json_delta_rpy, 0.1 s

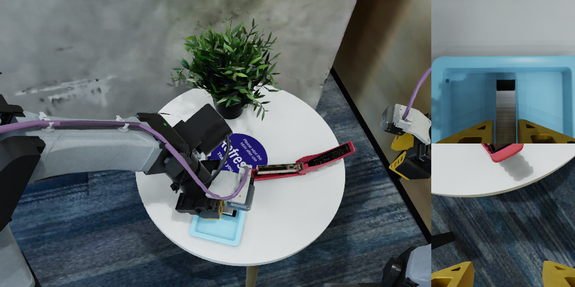R 254 -358 87, 15 44 -89, 94 -34 0, 42. L 177 -16 32, -11 -44 -89, -97 25 0, 12. Camera -116 3 718, 54 -2 -84, -1 -100 1

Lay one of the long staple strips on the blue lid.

{"left": {"position": {"x": -0.1, "y": 0.7, "z": -9.4}, "rotation": {"roll": 1.3, "pitch": 0.8, "yaw": -0.2}, "grip": 0.07}}
